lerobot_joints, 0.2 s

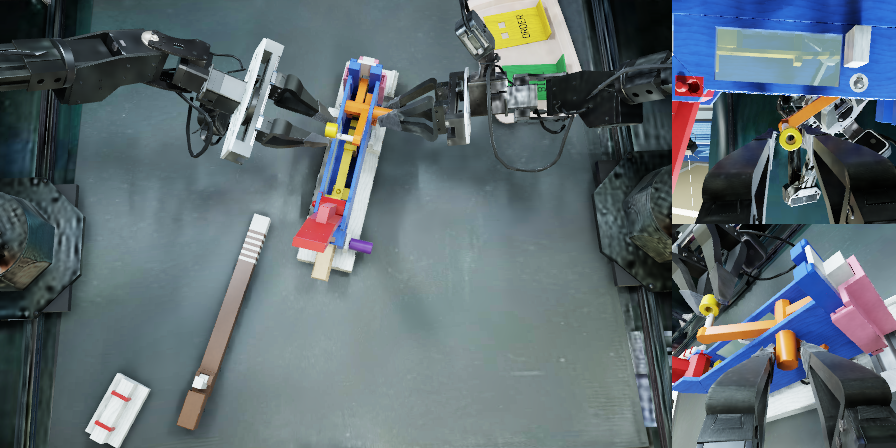R joints -34 4 57 -37 -52 59, 133 -68 124, 7 97 -23, 73 -21 -65, 15. L joints 31 2 36 -93 41 -64, 99 14 168, -26 -86 -44, 96 -27 -5, 16. Camera -199 8 874, 24 0 -97, -4 -100 -1
{"right_j1.pos": -33.8, "right_j2.pos": 3.8, "right_j3.pos": 57.1, "right_j4.pos": -37.1, "right_j5.pos": -52.4, "right_j6.pos": 59.3, "right_grip.pos": 26, "left_j1.pos": 30.6, "left_j2.pos": 2.4, "left_j3.pos": 36.3, "left_j4.pos": -92.7, "left_j5.pos": 40.9, "left_j6.pos": -63.6, "left_grip.pos": 27}

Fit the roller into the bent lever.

{"right_j1.pos": -33.8, "right_j2.pos": 3.8, "right_j3.pos": 57.1, "right_j4.pos": -37.1, "right_j5.pos": -52.4, "right_j6.pos": 59.3, "right_grip.pos": 0, "left_j1.pos": 30.7, "left_j2.pos": 2.5, "left_j3.pos": 37.0, "left_j4.pos": -92.8, "left_j5.pos": 41.0, "left_j6.pos": -63.2, "left_grip.pos": 0}
